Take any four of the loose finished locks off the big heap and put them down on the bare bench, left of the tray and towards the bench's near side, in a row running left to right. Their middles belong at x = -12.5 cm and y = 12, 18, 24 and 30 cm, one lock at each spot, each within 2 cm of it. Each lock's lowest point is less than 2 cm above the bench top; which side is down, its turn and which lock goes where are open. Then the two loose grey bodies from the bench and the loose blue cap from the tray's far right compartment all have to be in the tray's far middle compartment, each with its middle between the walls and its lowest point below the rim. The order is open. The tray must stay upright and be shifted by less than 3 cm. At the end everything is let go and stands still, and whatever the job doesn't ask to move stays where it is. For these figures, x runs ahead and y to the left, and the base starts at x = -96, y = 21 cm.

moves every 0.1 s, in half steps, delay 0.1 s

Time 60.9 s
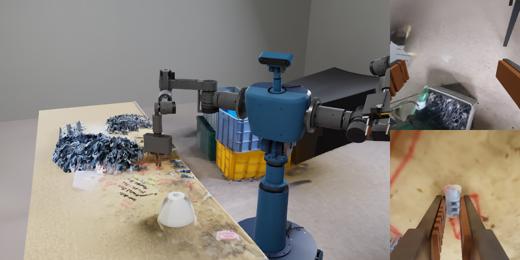C519 R453695673500600500596500472010 L657608553464574443448535578068 E500529

R500474500
R500472500
R499472498
R499472498
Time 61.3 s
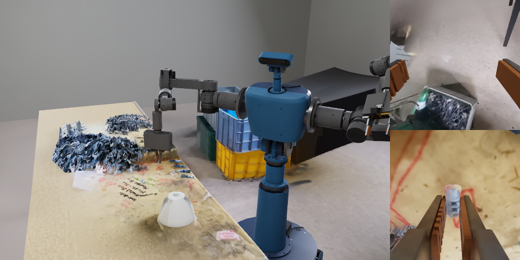C519 R453690673500600500596500472010 L657608553464574443448535578068 E500529

R500472500
R500478500
R500478500
R500474500
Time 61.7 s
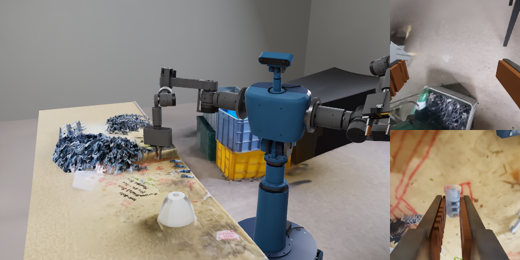C519 R453685673500600500596500472010 L657608553464574443448535578068 E500529

R500472500
R500470500
R499470498
R499478498
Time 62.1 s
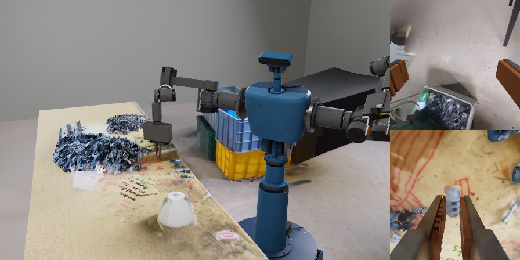C519 R453679673500600500596500472010 L657608553464574443448535578068 E500529

R502490499
hold
hold
hold
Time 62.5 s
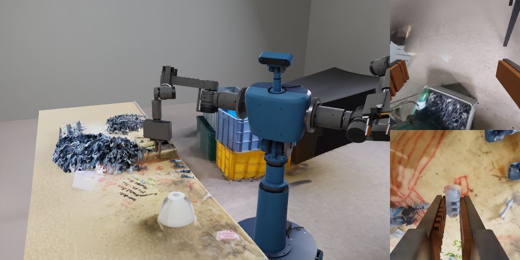C519 R453677673500600500596500472010 L657608553464574443448535578068 E500529

R497500502
R490500511499496503500
R481500522499490503500
R470500531500486500500
R465500541500482500500
R463500550500480500500
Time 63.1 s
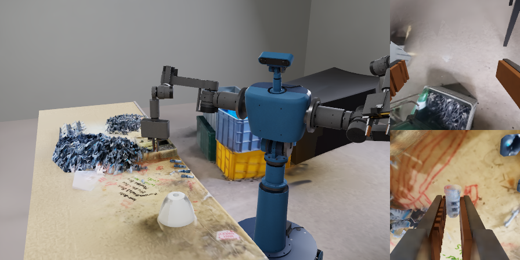C519 R448677678499600500598501481010 L658608553464574443448535578068 E500529

R460500556500478500500
R460500561500476500500
R460502568500474500500
R464502570500474500500
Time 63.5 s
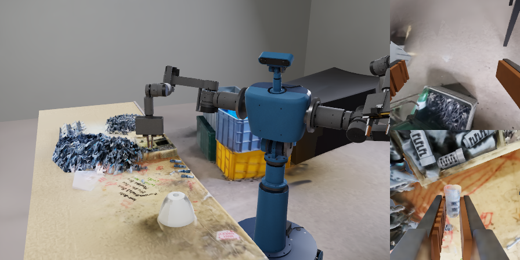C519 R440677690499600500600501500010 L658608553464574443448535578068 E500529

R468504572500474500500
R473506569500476500500
R476506567500478500500
R482504561500480500500
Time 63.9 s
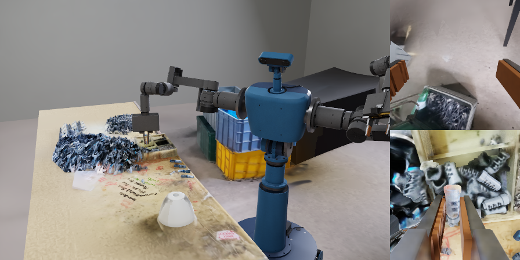C519 R433678705499600500598501521010 L658608553464574443448535578068 E500529

R487504555502482499500
R491506546502484499500
R492504533500490500500
R496502519499494498500
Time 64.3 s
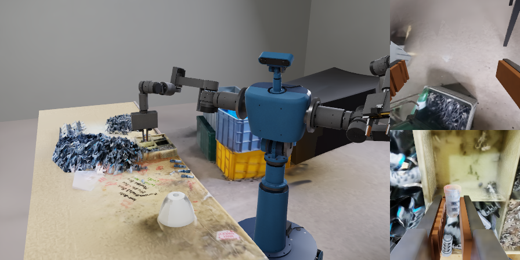C519 R431679716500600500594500534010 L658608553464574443448535578068 E500529

R500500507
hold
hold
hold
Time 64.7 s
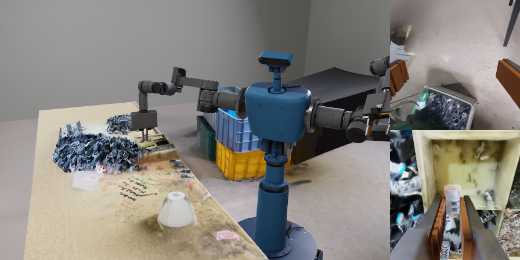C519 R430679717500600500593500536010 L658608553464574443448535578068 E500529

hold
R500512500
R498524501
R499530503
R499530503501502502500
R501528502
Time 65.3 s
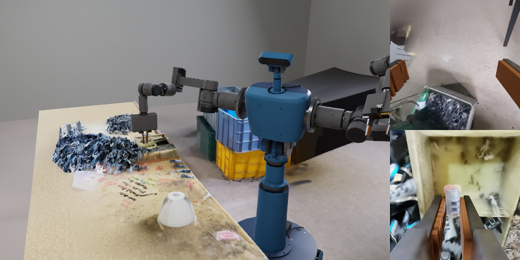C519 R430683717500600500593500536010 L658608553464574443448535578068 E500529

R501528502
R499528503
R499520503
R501518502
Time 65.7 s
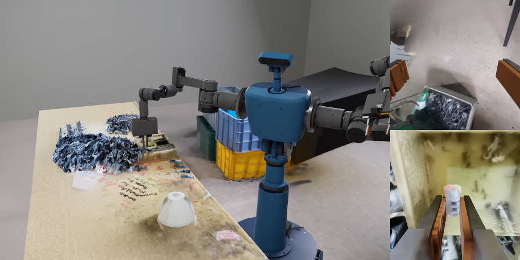C519 R430689717499600500594501535010 L658608553464574443448535578068 E500529

R501524502
R501520502
R500514500
R500508500500500500514
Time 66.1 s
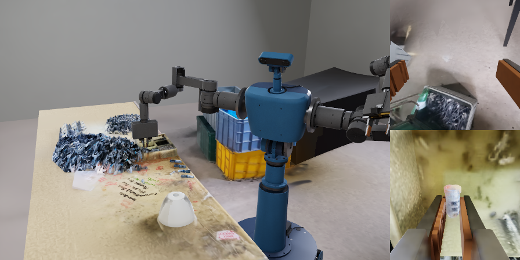C519 R430693717499600500594501535010 L658608553464574443448535578068 E500529

R501502502500500500514
hold
hold
hold
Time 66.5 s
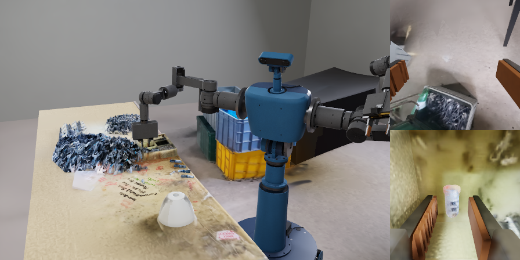C519 R430694718499600500594501535023 L658608553464574443448535578068 E500529

hold
R500490500
R500480500
R499474498
R499472498
R500472500
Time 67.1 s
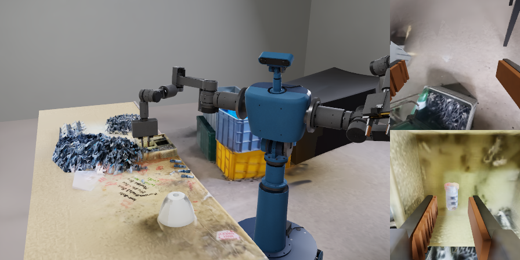C519 R430690718499600501594500535023 L658608553464574443448535578068 E500529

R500472500
R500472500
R499478498
R499478498
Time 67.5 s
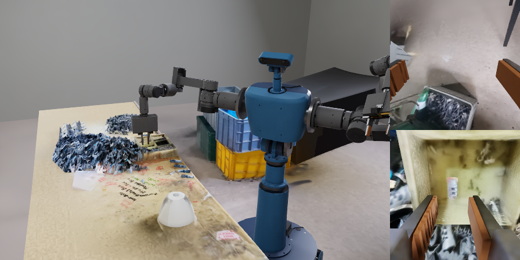C519 R430684718499600500594500535023 L658608553464574443448535578068 E500529

R500474500
R500472500
R500472500
R500472500
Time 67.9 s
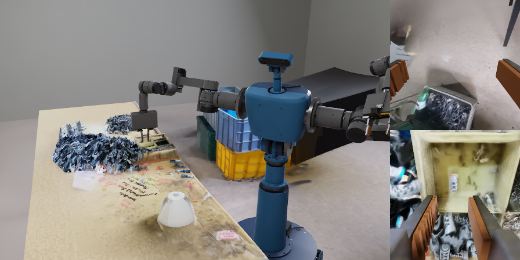C519 R430679718499600500594500535023 L658608553464574443448535578068 E500529

R500478500
R499490498
hold
hold
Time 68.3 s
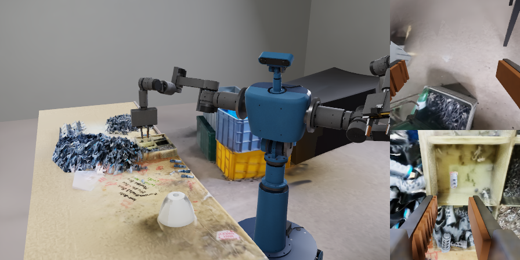C519 R430675718499600500594500535023 L658608553464574443448535578068 E500529

hold
R498500497
R491498482
R483496461
R474496441498502501500
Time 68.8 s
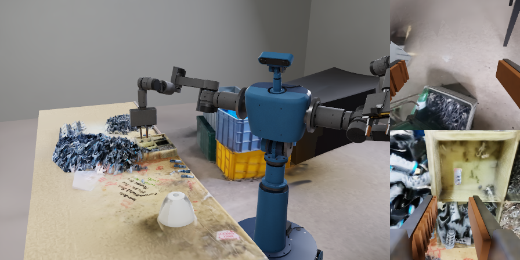C519 R429675715499600500594501535023 L658608553464574443448535578068 E500529

R473498423
R472500404498502501500
R476504387
R484508378498502501500
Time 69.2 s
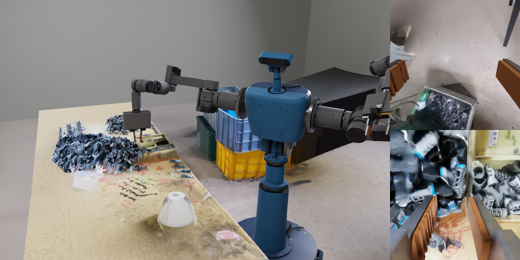C519 R422674698498600499595502533023 L657608553464574443448535578068 E500529

R496514366497504499500
R508518360
R521526357497502499500
R535530360
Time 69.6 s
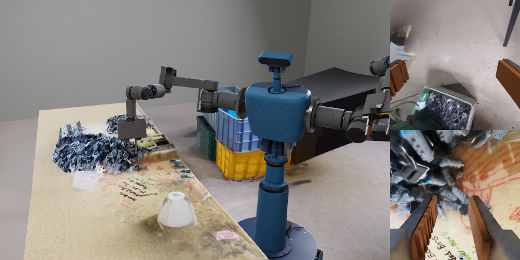C519 R422677669499600497596502529023 L657608553464574443448535578068 E500529

R544534368497502499500
R552536380
R556534394496502498500
R555532411
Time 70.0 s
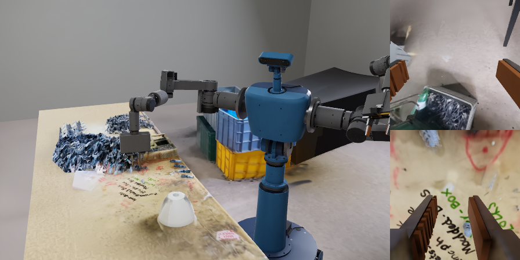C519 R431684643499600494596502527023 L657608553464574443448535578068 E500528

R546526433
R537520450499500498500
R524512471
R508506490
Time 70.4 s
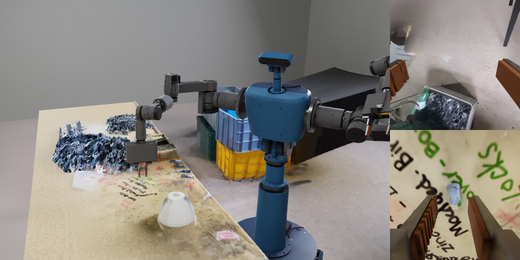C519 R439689629500600493596502527023 L658608553464574443448535578068 E500528

hold
hold
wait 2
R500510500500490500500
R497520499498478501500
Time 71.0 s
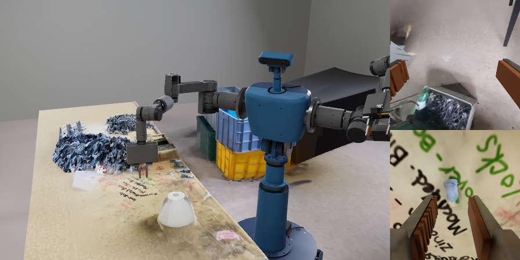C519 R440690629500600493596502528023 L658608553464574443448535578068 E500528

R498524501500486500500
R498524501
R500520500
R500516500
